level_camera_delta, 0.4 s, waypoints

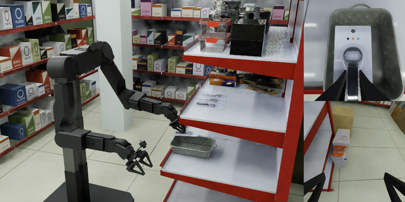R -26 840 1335, 75 54 -38, -36 -15 -92, 99. L 195 843 1774, 60 78 -20, -34 2 -94, 21. Base. Camera 625, 0 34 94, 100 0 0

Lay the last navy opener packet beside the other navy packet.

L415392486484510462488 B500500500
